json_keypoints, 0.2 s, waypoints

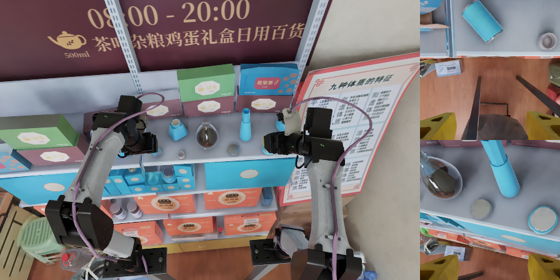R 280 -237 222, 66 32 -67, 25 -95 -21, 48. L 315 192 166, 30 -5 -95, 1 -100 6, 48. Camera -153 -19 867, 57 -2 -82, -7 -100 -3
{"right": {"points": [200.4, -276.2, 302.9, 271.6, -205.2, 229.2, 288.3, -269.3, 214.7]}, "left": {"points": [279.7, 198.0, 280.3, 315.6, 157.8, 167.8, 314.7, 225.6, 163.8]}}

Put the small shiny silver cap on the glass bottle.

{"right": {"points": [202.7, -268.6, 291.9, 273.2, -182.8, 235.4, 300.1, -242.6, 218.6]}, "left": {"points": [298.0, 165.1, 250.5, 334.7, 126.8, 137.7, 331.2, 193.8, 133.9]}}
